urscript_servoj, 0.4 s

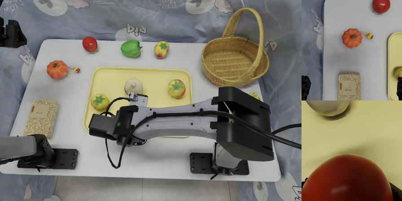R joints 81 99 63 -50 31 88, 135 -6 79, 53 -2 -85, -13 -99 -6, 73. L joints 12 76 98 -85 5 11, 269 343 316, 46 1 -89, -1 -100 -2, 94. Camera -94 -63 724, 43 1 -90, 3 -100 0
servoj([1.4128, 1.7237, 1.1080, -0.8753, 0.5481, 1.5344]) # right
rq_move(56) # right
servoj([0.2057, 1.3333, 1.7154, -1.4775, 0.0890, 0.1989]) # left
rq_move(0) # left

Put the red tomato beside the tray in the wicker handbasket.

servoj([1.3969, 1.7060, 1.1208, -0.9085, 0.5578, 1.5374]) # right
rq_move(72) # right
